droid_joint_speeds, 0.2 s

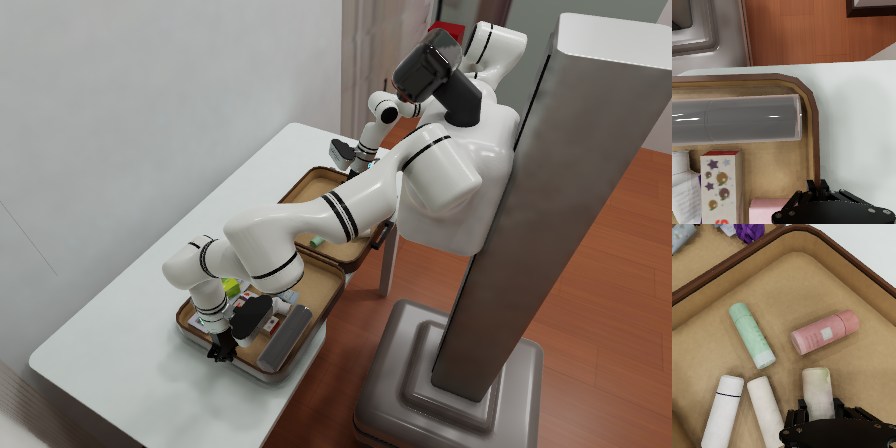R joints 12 102 -121 -104 34 76 -5, 288 -142 34, 22 23 -95, 73 -69 0, 33. L joints -38 -66 149 60 -94 -56 176, 318 409 43, 0 0 -100, 7 100 0, 6. Camera -72 711 894, 29 -64 -71, -91 -42 0

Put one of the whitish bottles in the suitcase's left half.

[0.13, -0.08, 0.15, -0.30, 0.14, 0.38, 0.15, 0.72, 0.00, 0.00, 0.00, 0.00, 0.00, 0.00, 0.00, 1.00]
